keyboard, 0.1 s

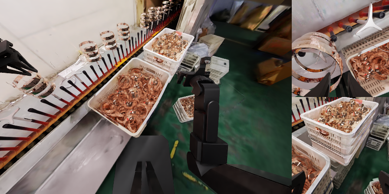R 246 318 339, -1 35 94, 100 -1 2, 99. L -461 257 254, 14 98 14, 80 -20 56, 24. Base. Camera 730, 4 87 49, 100 -4 0

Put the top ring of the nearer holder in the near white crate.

L> d2 f6 k1 x1
